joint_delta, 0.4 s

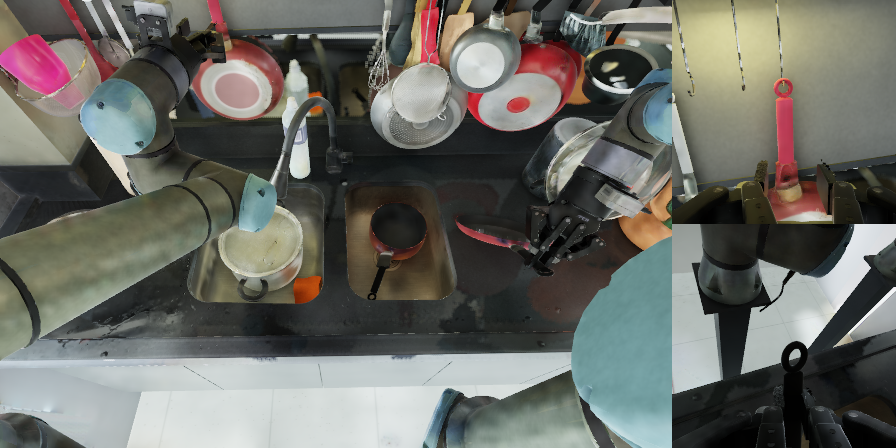R joints 57 -87 104 -69 -86 -16, 345 -349 379, -46 40 -79, 37 90 23, 16. L joints 66 -79 112 -205 -70 183, 706 235 594, 99 -7 -15, -9 -99 -9, 43. Camera 73 3 922, 55 -1 -83, -2 -100 0

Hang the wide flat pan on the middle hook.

R508526456558535558484 L500500500500500500499
